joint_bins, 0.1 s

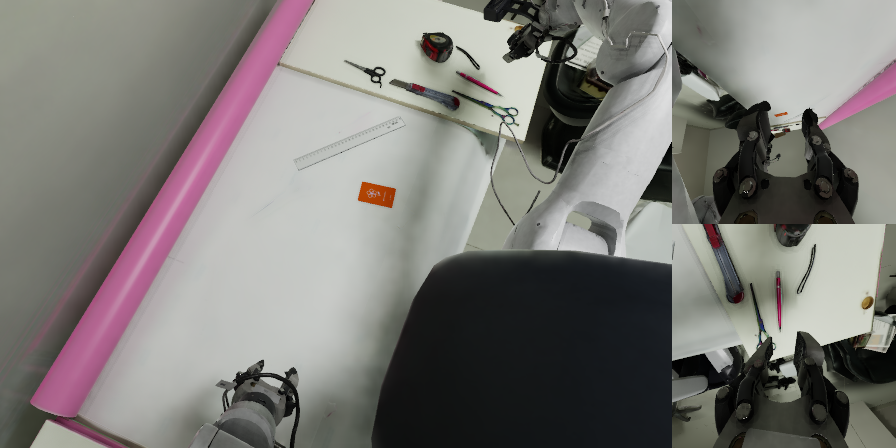R joints -74 34 10 -61 28 -45 20, 117 -830 158, 30 -21 -93, -27 -95 13, 30. L joints 152 44 -158 -125 -171 13 43, 323 34 164, 12 -46 -88, 99 -4 16, 40. Camera 211 23 917, 15 -35 -92, -92 -39 0

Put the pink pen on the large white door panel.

done
